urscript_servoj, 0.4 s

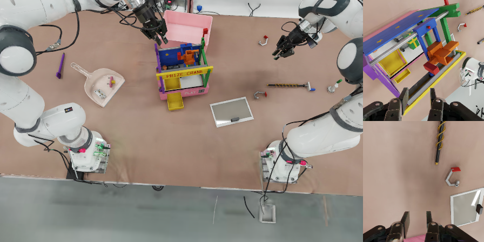R joints 8 10 -15 -120 28 112 65, 508 -481 194, -21 40 -89, -98 -13 17, 27. L joints 28 10 -61 -108 -30 109 -3, 425 127 359, -35 -50 -79, -19 -79 58, 33. Camera -207 10 1090, 32 1 -95, 5 -100 1
servoj([0.1459, 0.1810, -0.2553, -2.0876, 0.4830, 1.9621, 1.1329]) # right
rq_move(174) # right
servoj([0.4891, 0.1669, -1.0692, -1.8840, -0.5251, 1.8975, -0.0466]) # left
rq_move(154) # left

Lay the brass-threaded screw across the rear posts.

servoj([0.1283, 0.1474, -0.2969, -2.1738, 0.3696, 2.0525, 1.1228]) # right
rq_move(175) # right
servoj([0.5901, -0.0298, -1.0557, -2.0149, -0.7455, 1.8736, -0.0268]) # left
rq_move(153) # left
